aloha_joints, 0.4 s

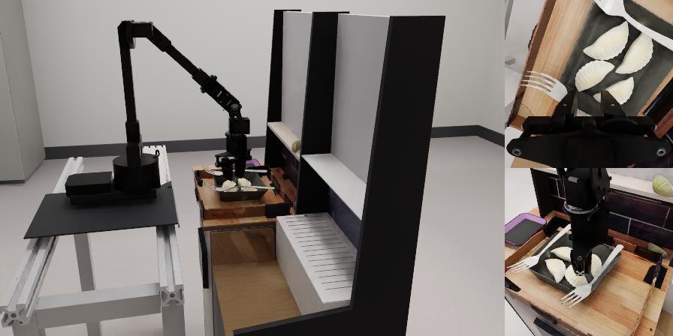R joints -3 -1 44 0 47 61, 225 -10 64, -1 -1 -100, 90 44 -1, 26. Camera 45 -1062 451, 20 92 -33, 98 -21 0
[-0.045, -0.013, 0.771, 0.002, 0.818, 1.072, 0.47]

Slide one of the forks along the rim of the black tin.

[-0.088, -0.015, 0.752, 0.001, 0.838, 0.721, 0.47]
